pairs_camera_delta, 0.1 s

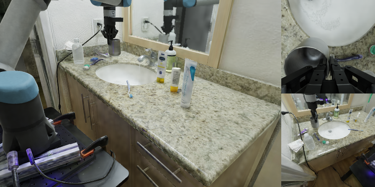R -204 -343 1186, -6 91 41, -68 27 -68, 6. Camera 379, 2 -89 -46

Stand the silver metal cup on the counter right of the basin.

position x=-4 y=-17 z=-35 rotation rx=+0.4 ry=+0.0 rz=-0.1 grip=-5
